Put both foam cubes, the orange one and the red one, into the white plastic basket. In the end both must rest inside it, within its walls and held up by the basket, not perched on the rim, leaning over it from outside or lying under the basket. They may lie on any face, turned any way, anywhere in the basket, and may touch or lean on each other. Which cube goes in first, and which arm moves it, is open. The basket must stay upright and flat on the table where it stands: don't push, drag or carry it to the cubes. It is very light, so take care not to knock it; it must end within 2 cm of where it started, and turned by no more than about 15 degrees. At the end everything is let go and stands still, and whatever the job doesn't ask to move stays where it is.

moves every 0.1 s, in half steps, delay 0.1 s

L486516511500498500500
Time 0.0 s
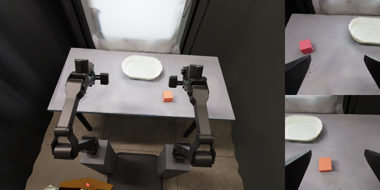C558 R564673381499560580600502500087 L439674390503568573600499497087

L474530522500494500500
L457550536497490500500
L448562543497488500500
L436576551494484499500
L431578557494480499500
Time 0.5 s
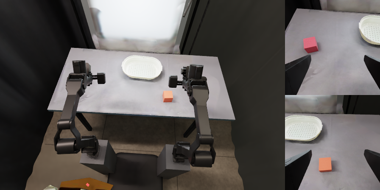C558 R564673381499560580600502500087 L430685398498569572600499505087

L429580559496478498500
L428580557496478498500
L428580557496480498500
L429576556496480501500
L438566551497484500500
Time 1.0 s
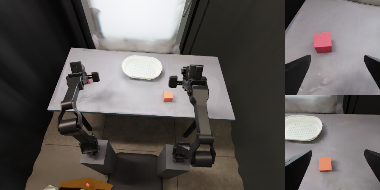C558 R564673381499560580600502500087 L412706411486573567598498522087

L446556545497486500500
L457544536500492500500
L466534528500494500500
L482518515
L492504506
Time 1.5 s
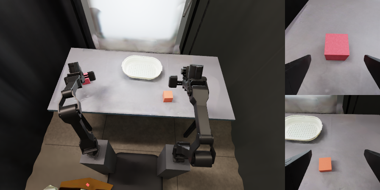C558 R564673381499560580600502500087 L401718420481574564595499531087

hold
hold
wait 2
L497520515501502502500
L496538532
L493552545500504500500
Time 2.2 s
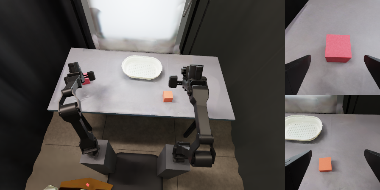C558 R564673381499560580600502500087 L400721422480574564595499531087

L491556549
L490550545
L489540540
L491528530501500502486
L494522524501500502486
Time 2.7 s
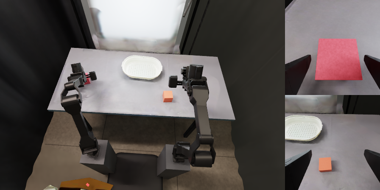C558 R564673381499560580600502500087 L398733433482574565596498529081

L495510512500500500460
L498504504500500500463
L500498500500500500472
L500500500500500500481
L499480498500500500481
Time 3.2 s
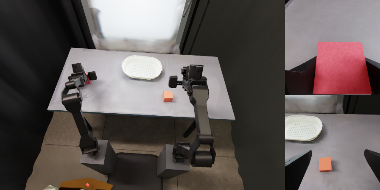C558 R564673381499560580600502500087 L398736435482574565596498529052

L502460499500500500481
L513436503501508502490
L526424507501514502490
L535430508503516500490
L536442509503512500490
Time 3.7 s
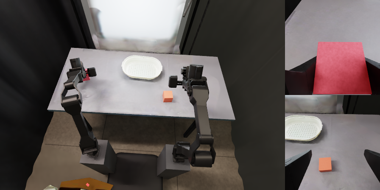C558 R564673381499560580600502500087 L401723436485573566597499523052

L521472506501506502490
L508490501
hold
hold
hold
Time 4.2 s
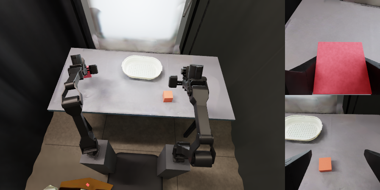C558 R564673381499560580600502500087 L405718437488573567598499519052

hold
L528496508502502499490
L554492515502504499490
L590488524502508499490
L605488527502510499490
L619492531502512499490
L625494532503512500490
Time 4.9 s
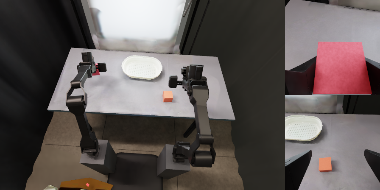C558 R564673381499560580600502500087 L420715441492572569599498514052

L626496533503512500490
L626498533503512500490
L626498533503514500490
L628498532503514500490
L628498532502514499490
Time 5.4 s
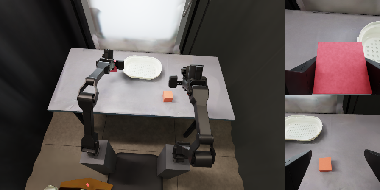C558 R564673381499560580600502500087 L455715450500570571600499501052

L625498532502514499490
L619510531503512500490
L611520530503510500490
L587542527502508499490
L568554522500506500490
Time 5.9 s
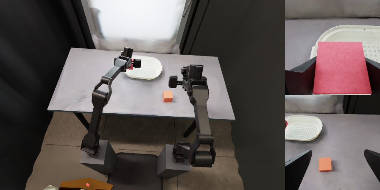C558 R564673381499560580600502500087 L485718458508569572600498490052

L534560516
L516556513
L505544506
L499534506
L501518502502500499525
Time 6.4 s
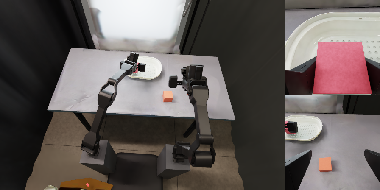C558 R564673381499560580600502500087 L491731461509570571599499488052

L500506500502500499525
L500502500500500500520
hold
hold
hold
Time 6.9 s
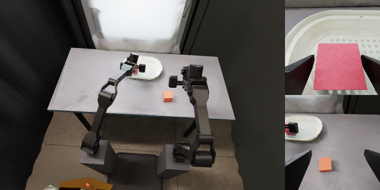C558 R564673381499560580600502500087 L491732461509569572599499489075

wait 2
R494526499 L499480483
R487554497497500500500 L496458467
R479590497493498501500 L487432443500500500511
R475608495491498502500 L480416428500500500511
R472626495490498500500 L460418414
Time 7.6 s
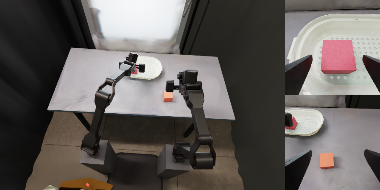C558 R561686380497563578600502502087 L490723453509569572599499488085

R469630494490496500500 L442424408500496500500
R472620495492496499500 L429430408
R475608495493498501500 L425434409500496500500
R479584497 L428442417
R485564497497500500500 L436450423501498502500
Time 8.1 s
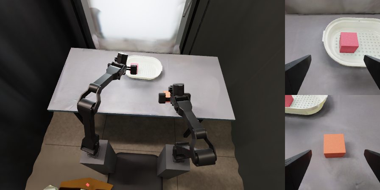C558 R554715378495569572600503504087 L474703431507569572600498492086

R493532498 L452462441
R499510498 L463468455
L480486475
L494496492
hold
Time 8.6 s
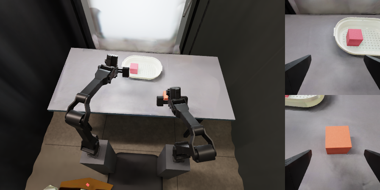C558 R552721378495570572600503504087 L464695420506568573600499492086

hold
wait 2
R504516520500498500500
R506532539500496500500
R505546550500494500500
R503550554500494500500
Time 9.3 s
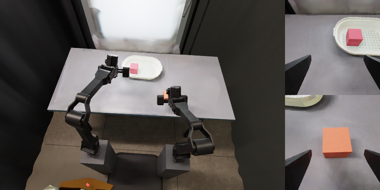C558 R553725383495570572600503505087 L464695420507568573600499492086

R501546548
R498540541
R497528531500500500485
R499522524500500500485
R500510513500500500460
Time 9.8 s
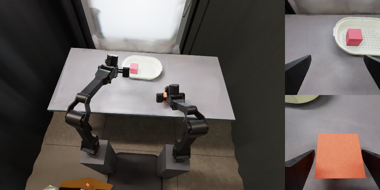C558 R553735393493570571600503507071 L464695420507568573600499492086

R499502506500500500466
R498500501501500502473
R500500500500500500479
R499482498500500500480
R498462501500500500480
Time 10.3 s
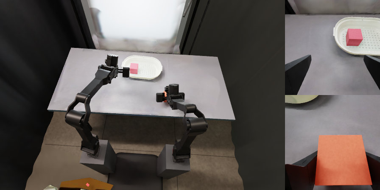C558 R553736394493569572600503507054 L464695420507568573600499492086

R493438511
R488424520500498500490
R482428528
R481442531
R488470520
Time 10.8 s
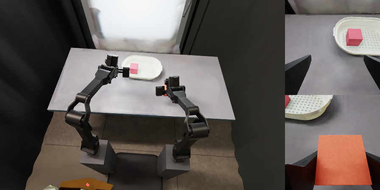C558 R551720398492570571600503508054 L464695420507568573600499492086

R495492507
R500502500
hold
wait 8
R488492523
R473486546
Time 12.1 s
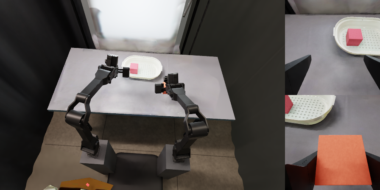C558 R549718401492570571600503508054 L464696420507568573600499492086

R456480575501498502490
R447480593
R439484605
R436490608
R436492610502498499490
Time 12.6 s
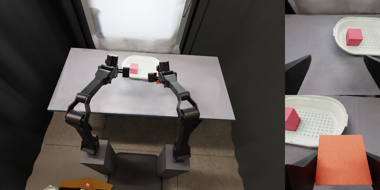C558 R537714422491570571600504509054 L464696420507568573600499492086

R437494609
R442508602
R446526594500498500490
R461548569
R473564549
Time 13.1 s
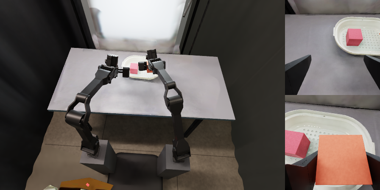C558 R522718447490569572599503511054 L464696420507568573600499492086

R489568527
R496560517
R498544507
R498532504
R501518502500500500523
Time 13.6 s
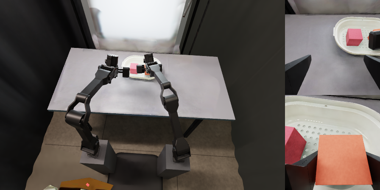C558 R519732452490569571599503511054 L464696420507568573600499492086

R500506500500500500523
R502502499500500500519
hold
hold
hold
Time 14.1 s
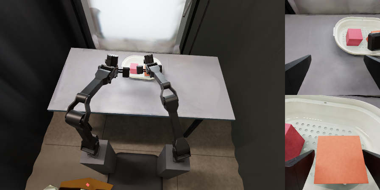C558 R520734452490569571599503511077 L464696420507568573600499492086

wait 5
R502480483
R500458466
R503430443498500501509
R504412427500500500509
R506420417500500500506
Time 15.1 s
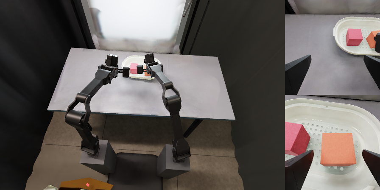C558 R520723444490570571599503511084 L464696420507568573600499492086

R505430415
R505454428
R505464444
R503482472
R501496492
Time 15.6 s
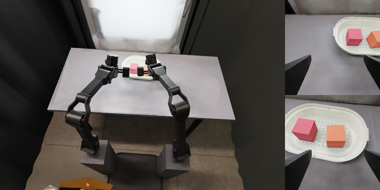C558 R521709427489569571599503512086 L464696420507568573600499492086

hold
hold
hold
hold
hold
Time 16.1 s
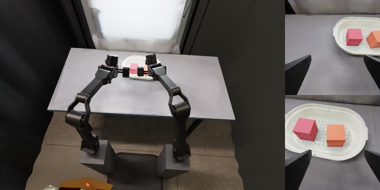C558 R521708427490569571599503511086 L464696420507568573600499492086

hold
hold
hold
hold
hold
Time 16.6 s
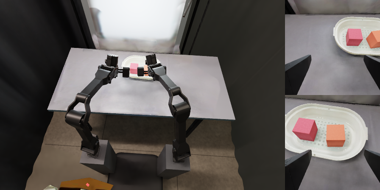C558 R521709427490569571599503511086 L464696420507568573600499492086

hold
hold
hold
hold
hold
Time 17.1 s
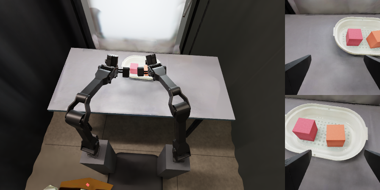C558 R521709427490569571599503511086 L464696420507568573600499492086

done
